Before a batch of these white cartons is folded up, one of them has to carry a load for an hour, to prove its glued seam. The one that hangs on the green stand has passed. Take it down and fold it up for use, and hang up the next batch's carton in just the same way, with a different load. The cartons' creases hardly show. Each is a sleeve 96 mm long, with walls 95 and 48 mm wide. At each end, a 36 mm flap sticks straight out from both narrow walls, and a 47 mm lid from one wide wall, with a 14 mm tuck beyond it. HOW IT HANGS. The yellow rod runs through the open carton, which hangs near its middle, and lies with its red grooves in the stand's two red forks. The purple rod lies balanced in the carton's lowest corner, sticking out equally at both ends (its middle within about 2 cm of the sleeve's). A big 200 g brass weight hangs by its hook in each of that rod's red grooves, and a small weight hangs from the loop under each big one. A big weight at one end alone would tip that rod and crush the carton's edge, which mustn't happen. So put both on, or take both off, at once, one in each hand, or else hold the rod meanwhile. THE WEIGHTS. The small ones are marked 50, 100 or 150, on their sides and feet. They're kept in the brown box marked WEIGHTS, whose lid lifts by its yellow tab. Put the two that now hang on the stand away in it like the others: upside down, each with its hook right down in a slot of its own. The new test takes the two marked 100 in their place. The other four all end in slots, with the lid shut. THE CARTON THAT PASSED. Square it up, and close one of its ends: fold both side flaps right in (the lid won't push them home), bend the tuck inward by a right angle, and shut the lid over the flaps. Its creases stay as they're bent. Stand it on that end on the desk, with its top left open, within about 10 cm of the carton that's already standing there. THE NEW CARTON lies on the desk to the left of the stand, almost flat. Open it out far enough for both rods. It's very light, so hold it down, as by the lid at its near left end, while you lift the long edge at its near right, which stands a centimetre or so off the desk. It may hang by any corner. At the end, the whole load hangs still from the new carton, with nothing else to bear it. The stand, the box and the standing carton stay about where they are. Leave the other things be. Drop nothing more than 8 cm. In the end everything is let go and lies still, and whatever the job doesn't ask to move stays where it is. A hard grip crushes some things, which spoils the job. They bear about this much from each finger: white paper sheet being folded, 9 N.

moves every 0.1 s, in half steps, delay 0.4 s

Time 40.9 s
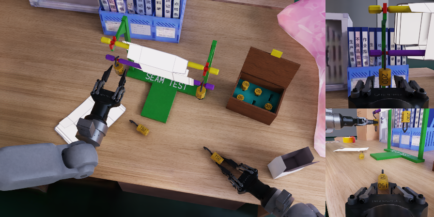C568 R546791322428520566567500574023e630707221 L466752387532500595595502468043e373698290

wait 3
R492494496500496498490e502496502
R467474490504482492490e504484506
R437450476509466483490e509470510
R420426464515454475490e511456511
R415416451520446465490e513444509
R429416442526442456490e514436505
R450424435527442448490e512432499
R479434441531448440490e512430491
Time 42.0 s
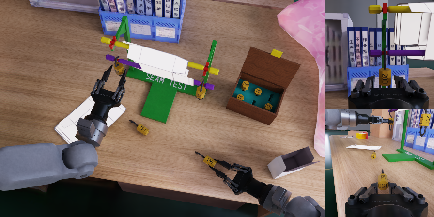C568 R535785316418528550549490587023e631702222 L466752387532500595595502468043e373698290

R506438456536456436490e509432483
R524440473538466436490e507436478
R535440490539474440490e505446474
R538436500537482448490e503456474
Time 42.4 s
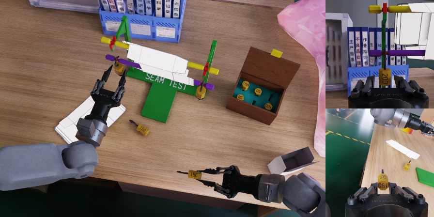C568 R526773304420555523501464593023e633690222 L466752387532500595595502468043e373698290

R537440508534490458490e500466472
R527450509526494470490e501476478
R514466505517496483490e499486486
R504484502508498494490e500494492
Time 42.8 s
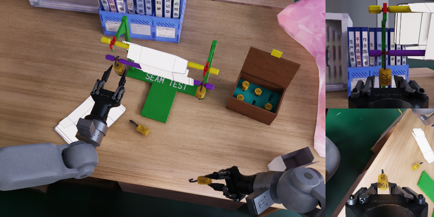C568 R535763301447580528464449578023e634679219 L466752387532500595595502468043e373698290

R500494500
hold
hold
hold
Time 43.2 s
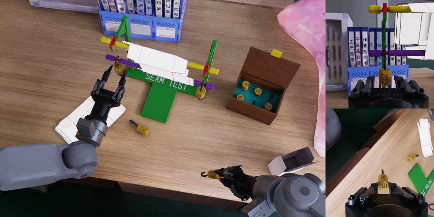C568 R539757302457583536454446570023e635675216 L466752387532500595595502468043e373698290

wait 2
R506500506500498498490e500500504
R519506523500494492490e499498520
R537512550499488484490e496496544
R552516575499482478490e494496568
R566512598499480474490e489496585
R575506618498480470490e481500597
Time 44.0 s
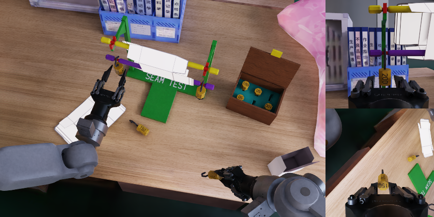C568 R540757304459584535451447569023e634675219 L466752387532500595595502468043e373698290

R578498632500478466490e472504608
R576490638498478464490e462508612
R570484636496480466490e454514613
R562478633498482468490e448520607
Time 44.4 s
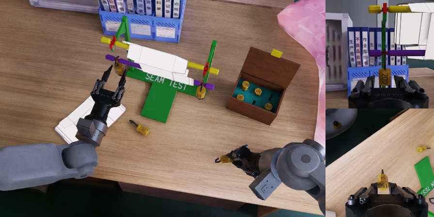C568 R553759321471591528432459561023e631675233 L466752387532500595595502468043e373698290

R555478621496486470490e444524599
R544480606495488474490e441524591
R535484590495490478490e442524577
R528490569495492482490e449522561
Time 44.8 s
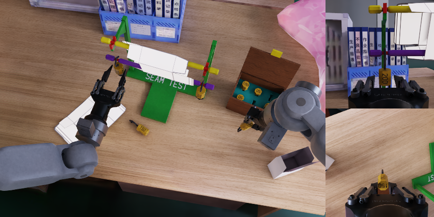C568 R568756347492597523415481549023e623677255 L466752387532500595595502468043e373698290

R519494547495496488490e460518544
R510498528498498494490e475512525
R503500512e489506511
R500502504
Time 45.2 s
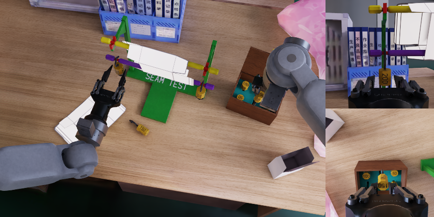C568 R576752365507598519409499541023e614681269 L466752387532500595595502468043e373698290

hold
hold
hold
hold
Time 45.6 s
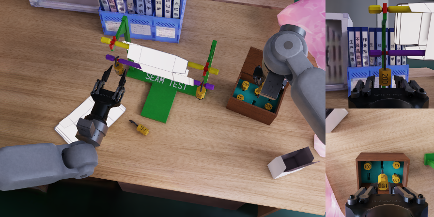C568 R578752368509598518409501540023e610683274 L466752387532500595595502468043e373698290

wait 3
R500528500e498510502
R500576498500502500490e498532500
R500594492e498538500
R499558490e498522500
R500514498
hold
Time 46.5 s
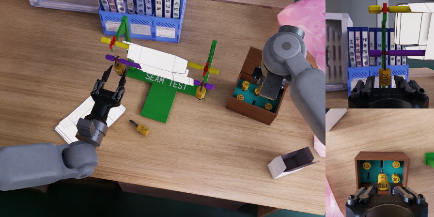C568 R578758369510598519409501541023e610684274 L466752387532500595595502468043e373698290

hold
hold
hold
R498504500
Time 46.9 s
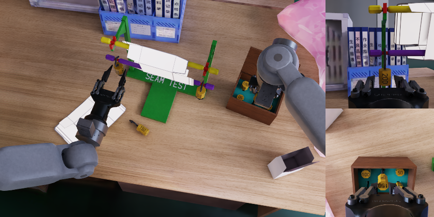C568 R578765368510598518409502541023e610688274 L466752387532500595595502468043e373698290

R498512500
R498518498e498476504
R498522496e498466506
R504516498
R504514498
R502514498
R500516496e494476506
